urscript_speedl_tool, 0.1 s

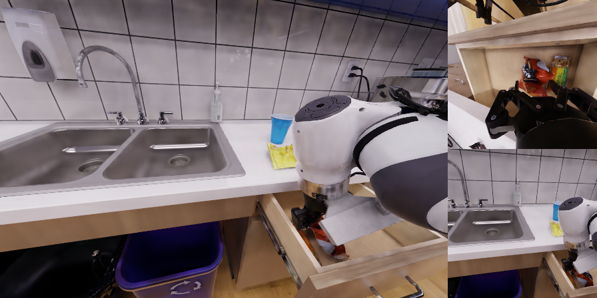R 284 345 248, 40 91 9, -89 41 -18, 81. Camera 441, 2 46 89, 100 -5 0

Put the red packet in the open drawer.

speedl(in_tool([-0.008, -0.019, -0.161, 0.00, 0.00, 0.00]), a=5)
rq_move(15)
